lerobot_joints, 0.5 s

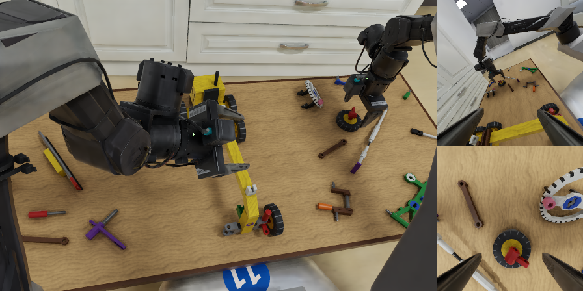R joints -4 141 -121 49 1 -96, 464 -359 342, 0 1 -100, 100 4 0, 85. L joints -37 98 -34 -40 -25 61, 273 31 533, 22 -85 -48, -91 0 -42, 76. Camera -39 181 992, 54 -20 -81, -19 -97 12
{"right_j1.pos": -3.5, "right_j2.pos": 141.0, "right_j3.pos": -121.0, "right_j4.pos": 49.1, "right_j5.pos": 1.3, "right_j6.pos": -95.7, "right_grip.pos": 90, "left_j1.pos": -37.4, "left_j2.pos": 97.8, "left_j3.pos": -33.6, "left_j4.pos": -40.2, "left_j5.pos": -25.0, "left_j6.pos": 61.5, "left_grip.pos": 81}

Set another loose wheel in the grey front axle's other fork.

{"right_j1.pos": -3.4, "right_j2.pos": 143.6, "right_j3.pos": -120.9, "right_j4.pos": 46.6, "right_j5.pos": 1.1, "right_j6.pos": -94.8, "right_grip.pos": 91, "left_j1.pos": -37.4, "left_j2.pos": 97.8, "left_j3.pos": -33.6, "left_j4.pos": -40.2, "left_j5.pos": -25.0, "left_j6.pos": 61.5, "left_grip.pos": 81}
